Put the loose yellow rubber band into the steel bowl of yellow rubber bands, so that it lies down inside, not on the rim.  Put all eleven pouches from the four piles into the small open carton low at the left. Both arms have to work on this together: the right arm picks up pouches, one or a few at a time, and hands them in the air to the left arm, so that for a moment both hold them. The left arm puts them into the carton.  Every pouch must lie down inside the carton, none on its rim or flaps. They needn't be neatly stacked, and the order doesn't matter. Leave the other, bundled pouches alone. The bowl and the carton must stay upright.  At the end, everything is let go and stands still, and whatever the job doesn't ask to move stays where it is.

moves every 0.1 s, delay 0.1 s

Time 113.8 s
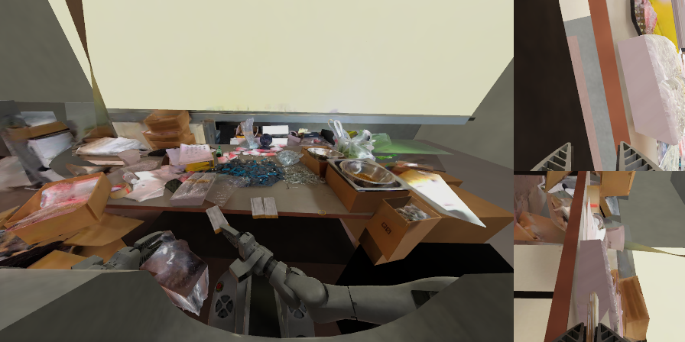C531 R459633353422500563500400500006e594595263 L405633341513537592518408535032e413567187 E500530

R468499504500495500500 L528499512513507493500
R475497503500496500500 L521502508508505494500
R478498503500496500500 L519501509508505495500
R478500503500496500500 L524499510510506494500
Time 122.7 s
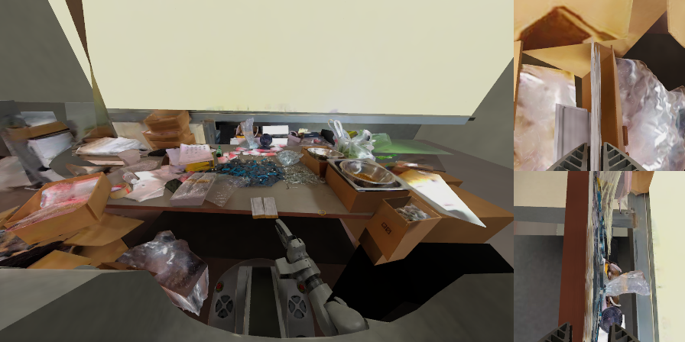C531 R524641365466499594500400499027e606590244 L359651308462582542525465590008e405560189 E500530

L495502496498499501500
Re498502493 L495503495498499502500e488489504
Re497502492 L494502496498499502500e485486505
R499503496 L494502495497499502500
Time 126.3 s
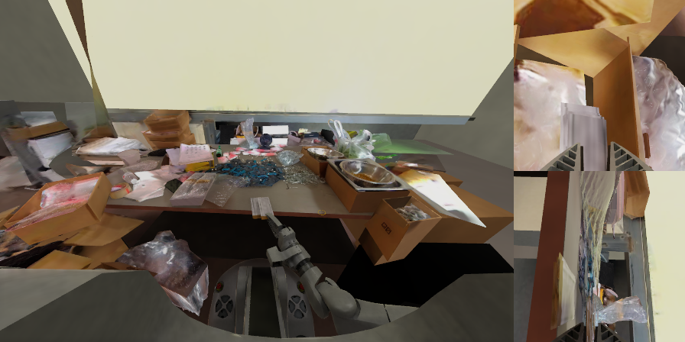C531 R511634369455499589500400499006e606589249 L356662311458582540524468592018e397559197 E500530

R482499481500494500500 L506472489
R479499481499492500500e506495505 L515477497503503496516e500475485
R474498478499491500500e507494507 L523477507507505494515e502476485
R482496487501494500500 L516485505506504496509
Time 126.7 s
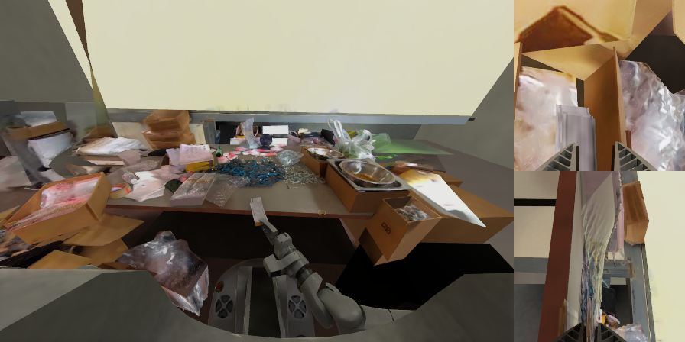C531 R502634360446500584501400501006e608588249 L361650311463581546526461588031e397552192 E500530

R483497490501495500500 L520491508506504495500
R479498488500494499500 L527491517509505493500
R477499487500493500500 L527489518509505493500
R475497490500493501500 L527490517509505493500
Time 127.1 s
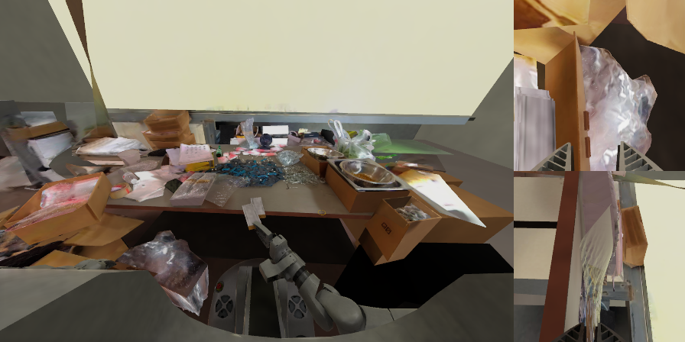C531 R494633356439500579500400500006e608588252 L370645318473577559528448581032e400549188 E500530

R473499491500494500500 L529489520511506493500
R475499493500494500500 L527490518510505494500
R474500494500494500500 L528491516509505493500
R471500496500494500500 L531490519511506492500
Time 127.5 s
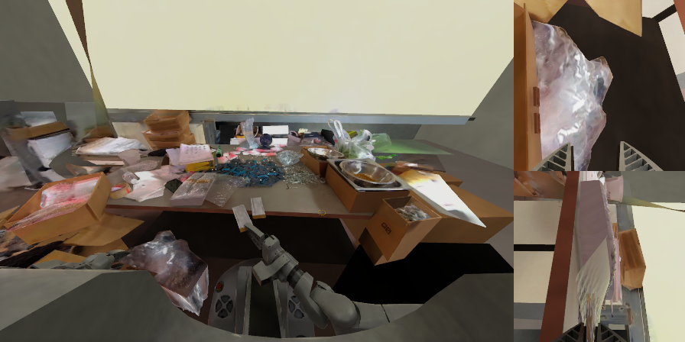C531 R484632354433500574500400500006e606589254 L381640326485568571528434570032e402550186 E500530

R474499496500495500500 L526492516510505493500
R473499498501495500500 L526494515510505493500
R469501500501494500500 L530492519512506492500
R474500500500495500500e490503516 L523494514509505493500e507512500
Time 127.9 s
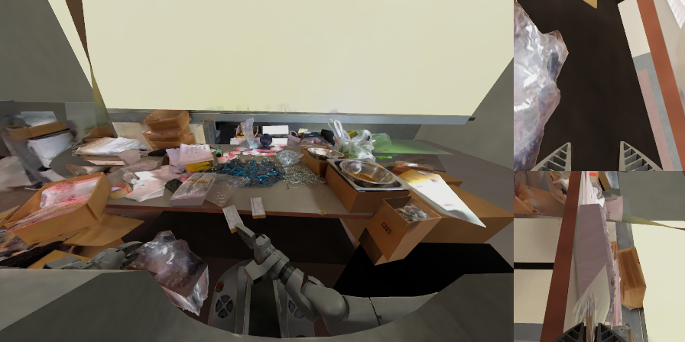C531 R473632353428500569501400500006e602591259 L391637333496558581527422557032e404553185 E500530

R472499501500495500500e489503517 L523494513509505493500e508514501
R468499504500495500500 L529492517513506491500
R476500502500496500500 L521496512509504494500
R474501501500495500500 L520498510509505494500
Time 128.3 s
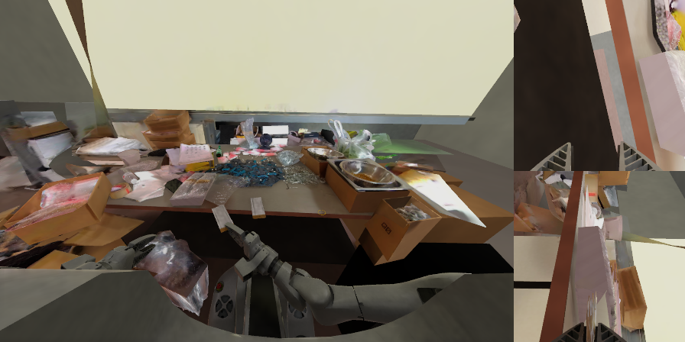C531 R464632354424499565501400499006e597593264 L399635338506547588522414545032e406557186 E500530

R467502501500494500500 L529495514513507492500
R461500502500493500500 L532498514515508491500
R461500502499493500500 L531498514515507491500
R476500501500496500500 L518500508509504494500
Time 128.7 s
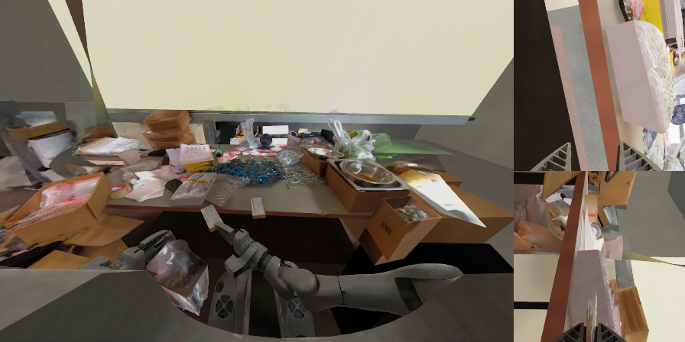C531 R450632355419499558500400500006e589595269 L412633343520526595514404524032e406564191 E500530

R480500500500497500500 L516498508508504494500
R479502499500496500500 L521498509510506494500
R479501500500496500500 L521499508509506494500
R484501500 L516499507508504495500e504517514
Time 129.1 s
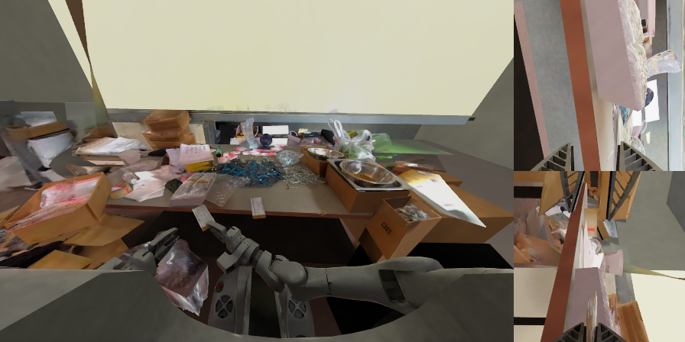C531 R443632356417499555500400499006e584595273 L419633346527513595507401511032e406571197 E500530

R487501499499498500500e493498510 L513499506507503496500e505516512
R490502498e495497510 L511498505505502496500
R492498502501498500500 L509498504504502497500
R494499502 L509499503504502498500
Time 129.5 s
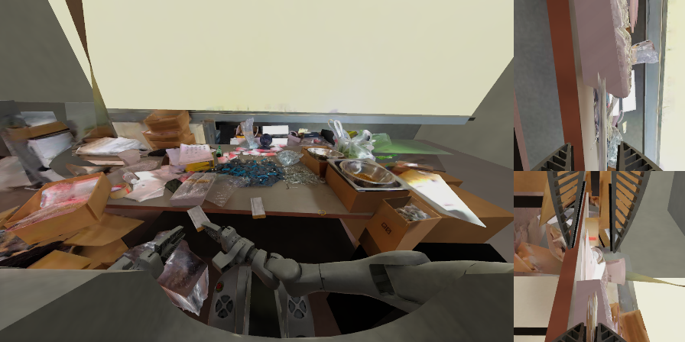C531 R440632356415500553500400500006e582595275 L422633348530505595504400504032e407575200 E500530

R495500500 L507500502503502498500
R494501498 L506499502502502498500
R493501499500499500500 L507499502502502498500
R492502499 L507499502503502498500
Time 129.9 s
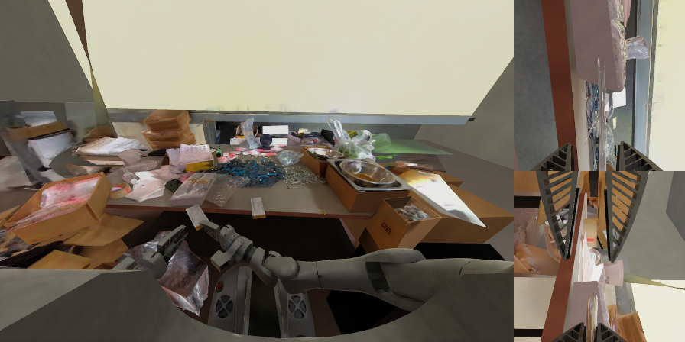C531 R438632356415499553500400499006e581595277 L424633349532501595502400501032e407577203 E500530

R495501498 L505499501
R497501498 L503499500
R499501498 L502499499
R499501498 L502499499
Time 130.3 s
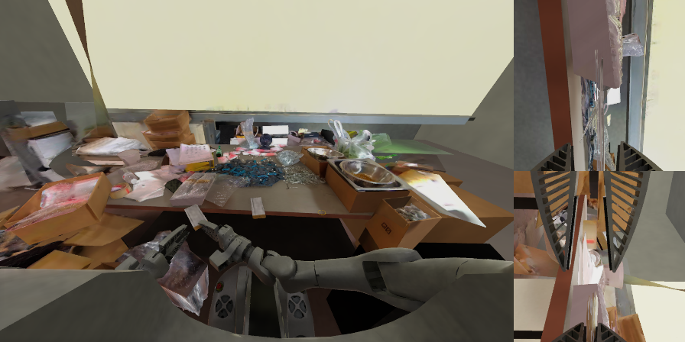C531 R437632356415499553500400499006e579595277 L425633349532499595501400499032e407578204 E500530

R499502498 L502499499
R499502498 L502500500
hold
hold
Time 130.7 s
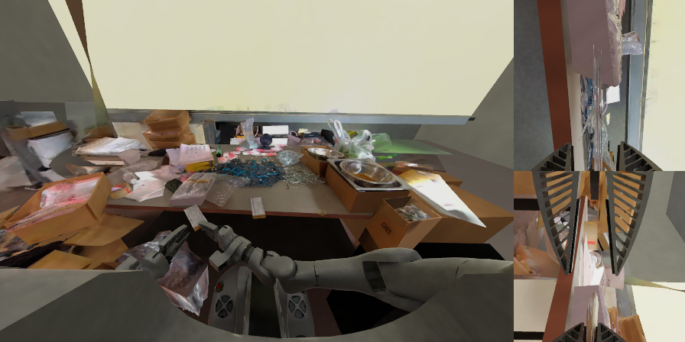C531 R437632356415499552500400499006e579595277 L426633349533499594500400499031e407578205 E500530

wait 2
L502500505500500500493
L503500510500500500494
L506500520
L508500529
L508499534
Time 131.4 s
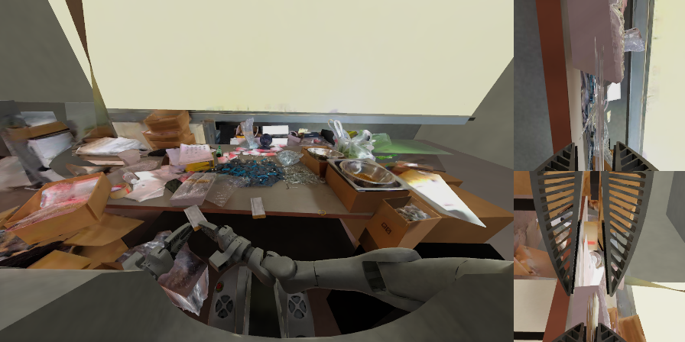C531 R437632356415499552500400499006e579595277 L429633355534500594501400500026e407581208 E500530

L507498534
L503497526
L501497519
L499499510500499500480
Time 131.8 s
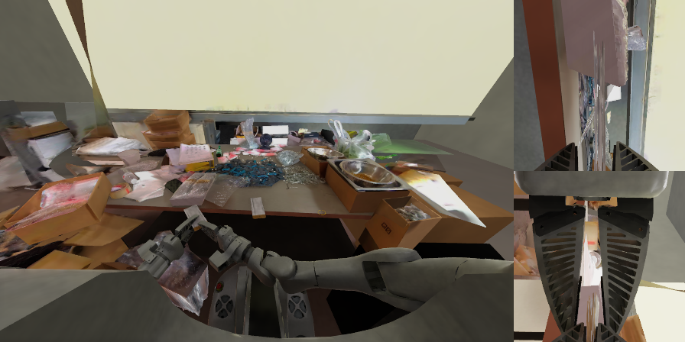C531 R437632356415499552500400499006e579595277 L433633365534499594501400499026e408584214 E500530

L497499505500499500480
L496500502500499500493
L496500501
L496500501
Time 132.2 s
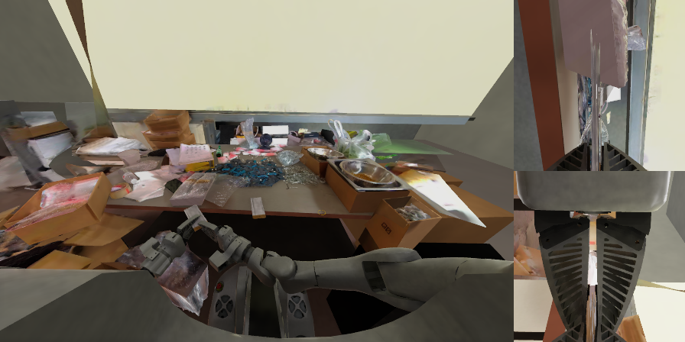C531 R436632356415499552500400500006e579595277 L433633366534499594500400499008e408585215 E500530

L496500501
L496500501
L497500501
L497500501
L497500501
L497500501
L497500501
R500500500500499500522 L497500501
R500500500500499500522 L497500501
R501500501500500500512
hold
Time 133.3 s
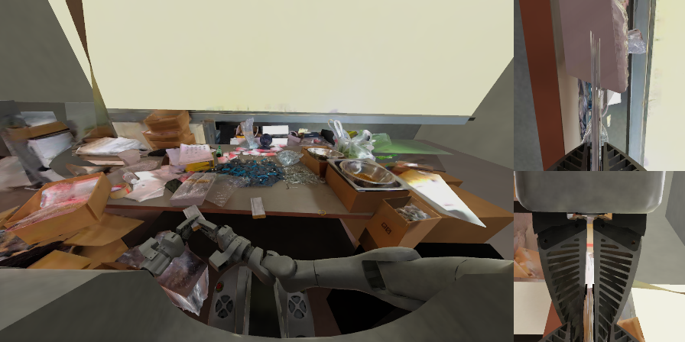C531 R436632356414499552500400499026e580595277 L432633366533499594501400499008e408585215 E500530

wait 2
R505500498 L498500497498499501500
R509500495 L494500494497499502500
R521501490 L486500485494497504500
R530502486500501500500 L479502480490495505500e504485468
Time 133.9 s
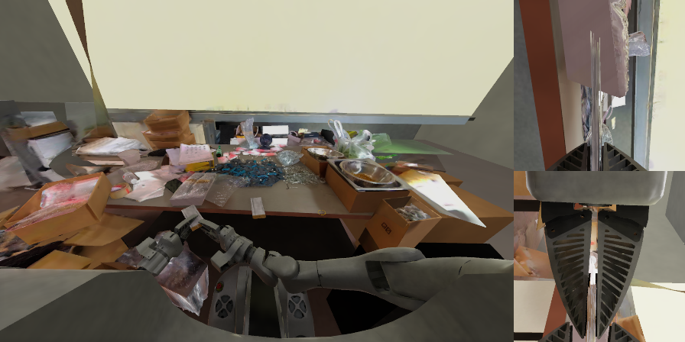C531 R442632354415499552501400500026e584594275 L426632364530507595505400506008e408582210 E500530

R524503490 L486502483493497504500
R525504495500504499500 L488502482493497504500
R532504499500506499500 L481502479490496505500
R535505499500507500500 L479502478490495505500
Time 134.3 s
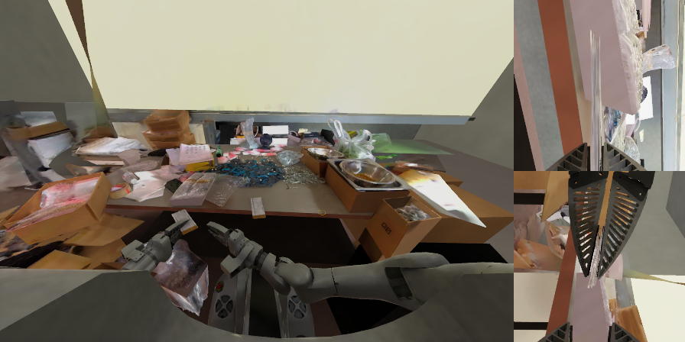C531 R452633352417500556500400500026e591593272 L420632358524518595511402516008e408577202 E500530

R535505503500508500500 L480503477490496506500
R536505507500509500500e514496490 L478502477490495506500
R535504510500509500500e512496492 L478502478490495506500
R534505509500509500500 L479504477490495506500
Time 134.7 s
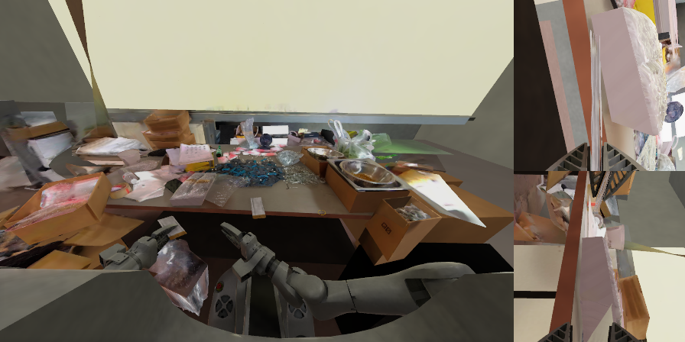C531 R468635355425500567500400500026e598592266 L409633349514535592518407533008e408569193 E500530

R536505509500509500500 L478504477489495506500
R535505509500509500500 L478504478490496505500
R536505510500509500500 L478504478490496506500e506489487
R536505509500510500500 L477506477489495506500e507491488
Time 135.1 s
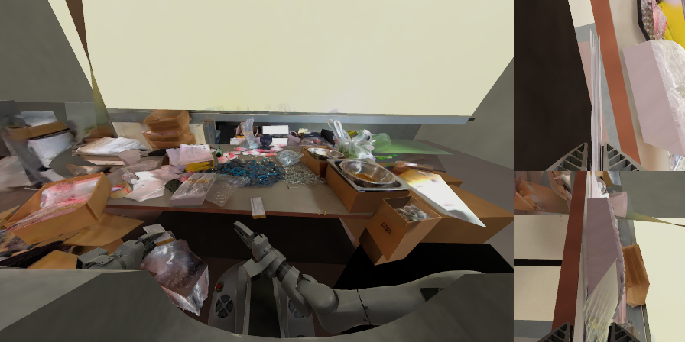C531 R480637358433499574500400500026e601591262 L400635342506548588523414545008e409564188 E500530

R535505509500510500500 L480505479490495506500
R535505508499509500500 L479505479491495506500
R536505509500509500500e507497493 L477506478490495506500
R535504509500509500500 L476508478490496506500
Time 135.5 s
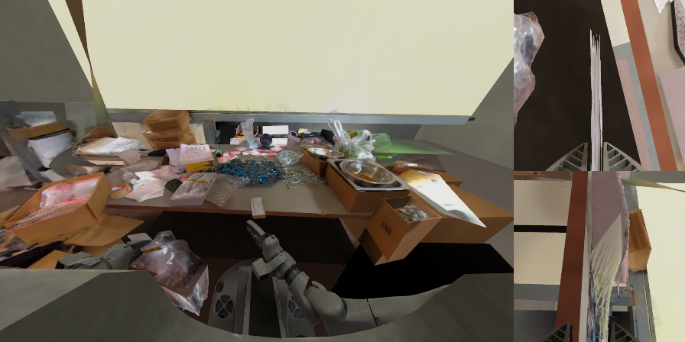C531 R496639362445500583500400500026e603590257 L389638332494561579526425560008e410560185 E500530

R532505507500508500500 L476508479490496506500
R531504507500508500500 L475509478489495507500
R526504507500507500500 L479508481490495506500
R518503504500505500500 L477509481490496507500
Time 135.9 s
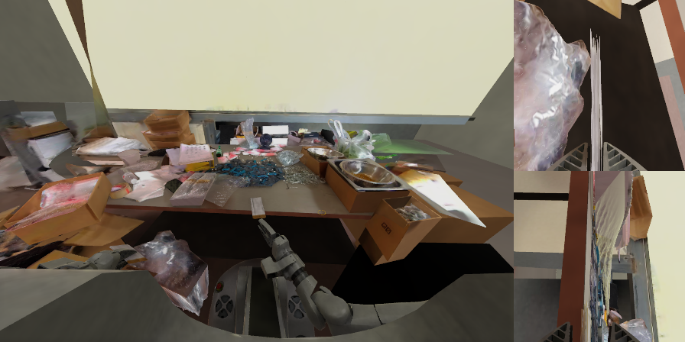C531 R506640365453500588501400500026e604590255 L380641325485570570527435571008e409558184 E500530

R513502503500503500500 L474510479490496508500
R511502503500503500500 L476509480491496507500e498501502
R506500503 L477510480490495506500e496501504
R502500502 L476509481490495507500
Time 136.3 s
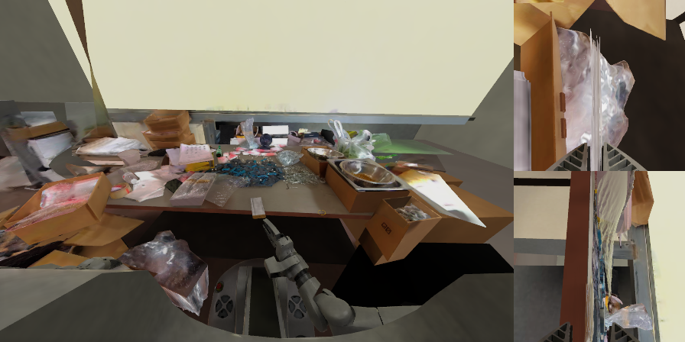C531 R510641365456500590500400500026e605590254 L369647315472578555527451583008e407557186 E500530

L478508485492496507500
L487505492495498504500
Re499502493 L489504492496498503500e488492506
Re499502492 L487505491495498503500e487489506
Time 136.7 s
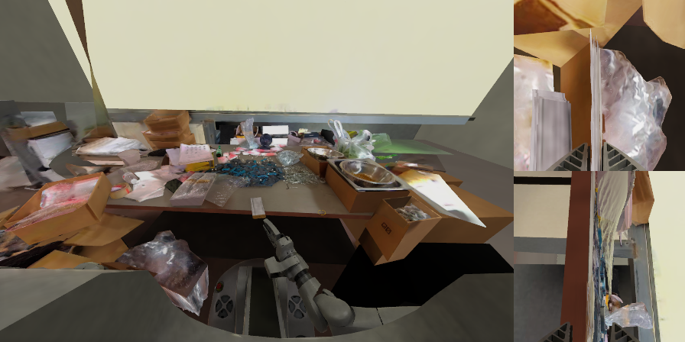C531 R510640366457499590500400499026e604590253 L363648311465580548527459587008e404557188 E500530

R498503496 L488507488494498503500
L491506490496498502500
L493505493497499502500
L493504494497499502500e488489506
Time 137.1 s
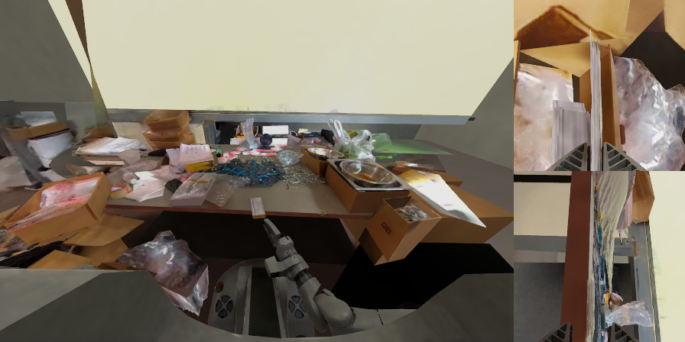C531 R510641366456500590501400500026e604591252 L360650308463582543526464590008e401555189 E500530

L495502497e487486506
L496503495498500501500
L497504494498499501500
L496504494498499502500
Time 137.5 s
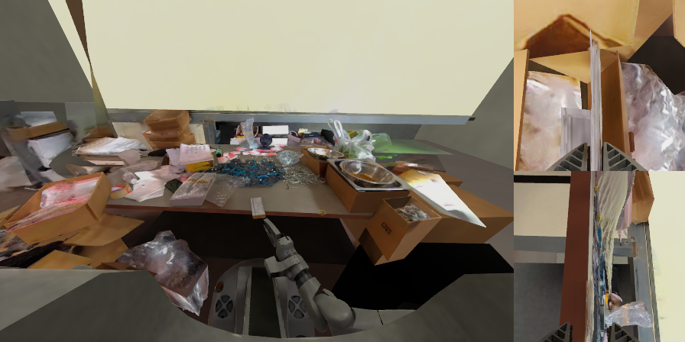C531 R510641366456500590501400500026e604591252 L358651307460582541525467591008e397551192 E500530

L495503495498499502500e489488507
L496501497e489487507
Re499501495 L499502497
Re499501495 L500502498
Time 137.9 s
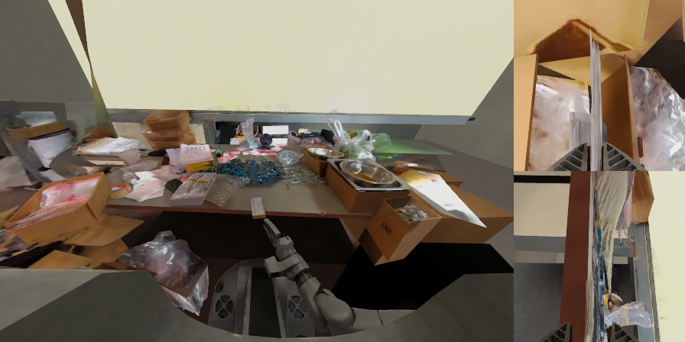C531 R510640366456499590501400499026e604591251 L357651306459582539525469592008e395549193 E500530

R500503498 L500502498
L501502499
L501501499
hold
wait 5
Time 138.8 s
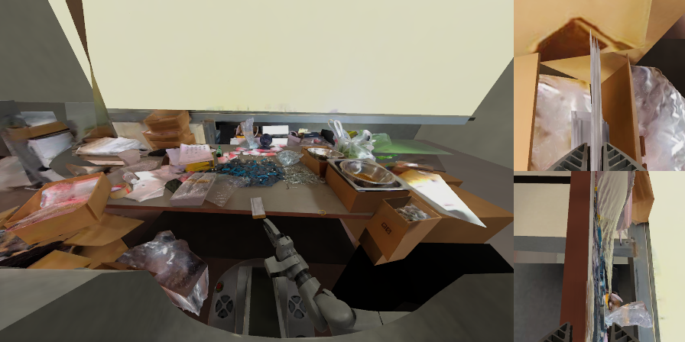C531 R510641366456500590501400500026e603591251 L357652306459582539525469592008e395550193 E500530

R498500505 L501505503
R496500509 L501510505
R492499518 L501520511
R490498525 L501528515e490513522
R493497518 L498516513e489504518
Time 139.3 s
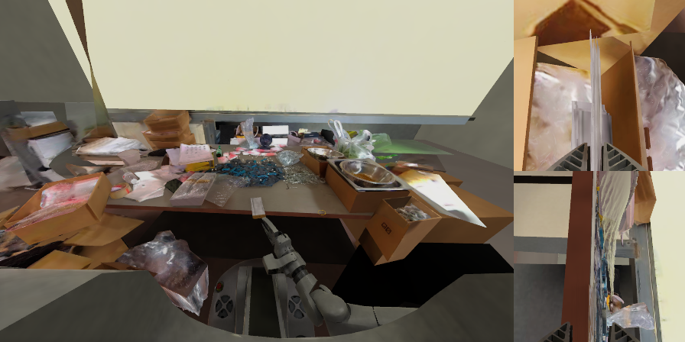C531 R507641372456500590500400500026e601593254 L359661308460583539524469592008e393553198 E500530

R493497517 L495515512
R491499521500499500500 L500527512
R493498519 L499521511
R496497515 L497517513
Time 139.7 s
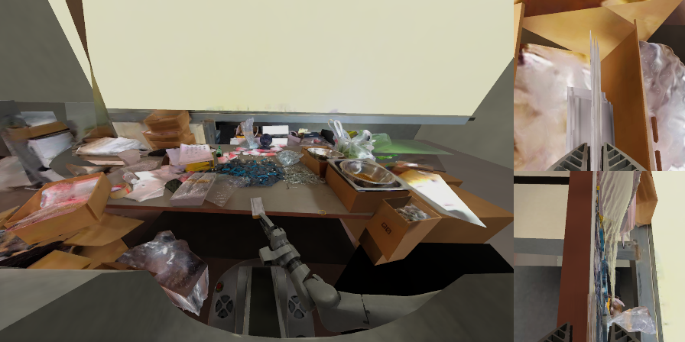C531 R504641377455500589500400500026e598594257 L359670311460583538524469592008e392558203 E500530

R496498513 L499525513
R498498509500501500479 L498522512
R500498505500501500479 L497514512e497509515
R501499503500500500495 L498510510e497505513
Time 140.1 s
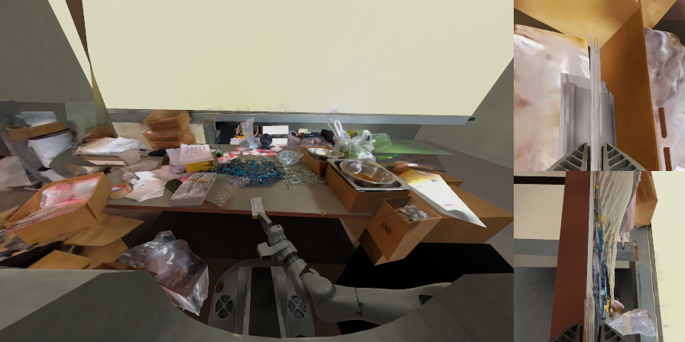C531 R502641380455500589500400500006e597594259 L360680314459583539525469592008e392563209 E500530

R501499503 L498509508
R502496501 L499505505500500500512
R503493499 L498500504500500500512
R501491496 L498493501500500500509
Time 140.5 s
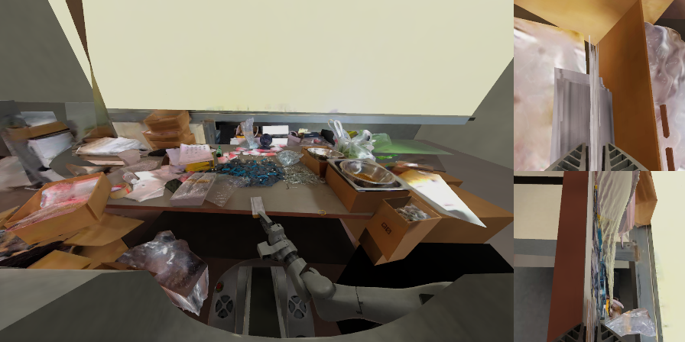C531 R503640380455500589500400500006e597594259 L360682316459583539525469592016e391563210 E500530

R500491494 L498488498
R497490490500498500500 L501481493
R495492485500496500500 L501476490
R493495481500495499500 L501472487
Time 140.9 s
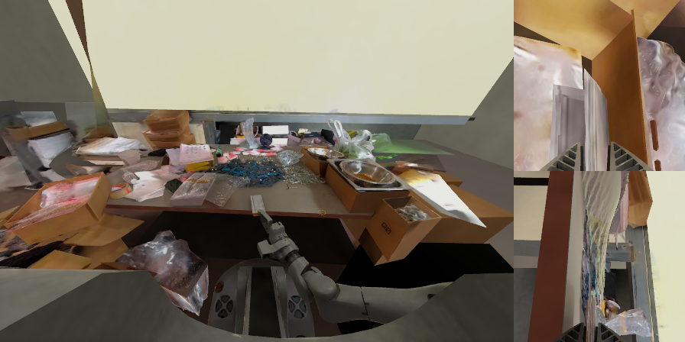C531 R502635376453499588500400499006e601592258 L357671314458582539524468592018e390558207 E500530

R490497480500494499500 L502470484
R490498482500494500500 L503475484e496473486
R489498482500494500500 L505475486499502499500e497472486
R486497479500493500500 L503469488501502499500
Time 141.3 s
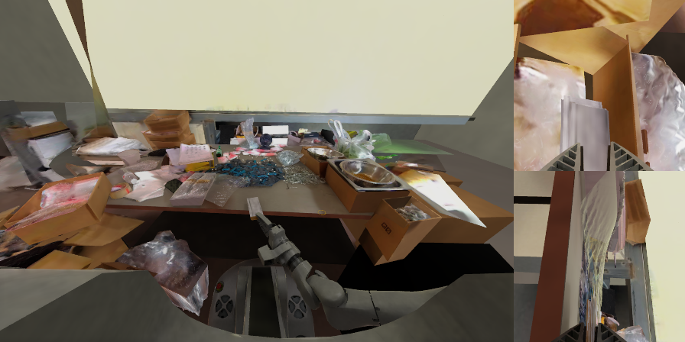C531 R498634369446500584500400500006e604590257 L357658310459582541525467591018e390549200 E500530

R487497481500494500500 L505474489
R485498480500493500500e507493505 L516481498504503496515
R481498476500491500500e507493506 L524480509508505494515
R487494486500494500500 L518487506505503496509
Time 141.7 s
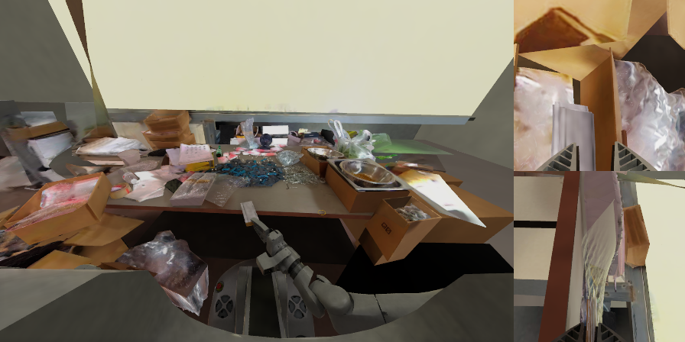C531 R492634361438500579500400500006e607588258 L362649312465580548527459587031e392543194 E500530

R486496489500495500500 L519492509506503496500
R481498486500494500500 L526490518509505494500
R480498486500494500500 L526490517509505493500e515510486
R479498488500494500500 L525489518509505493500e517513486
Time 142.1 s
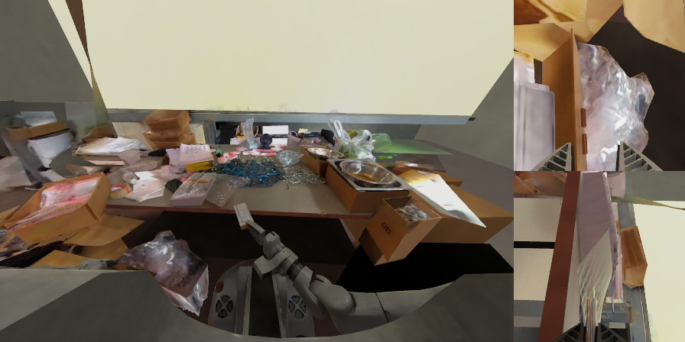C531 R486633357433500574500400500006e607587260 L371645317474577559528448580031e396543190 E500530

R476498489500493501500 L528487522511506493500
R477498490500494501500 L525488521510505494500
R476500494500495500500 L526490519510505493500
R473500497500495500500 L529489521512506493500e513514494
